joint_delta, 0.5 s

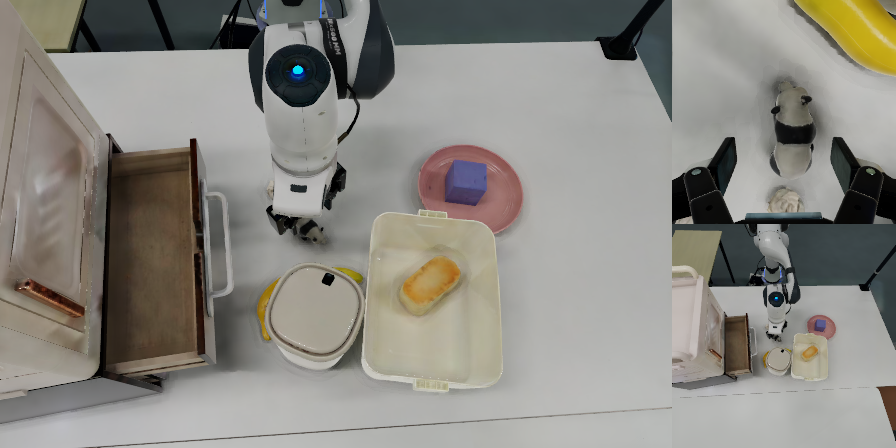R joints -2 29 8 -94 -4 123 -32, 679 66 47, 0 1 -100, 65 -76 -1, 74. Camera 1023 96 746, -43 2 -90, -1 100 3

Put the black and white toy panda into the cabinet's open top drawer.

R504529495507491523505500
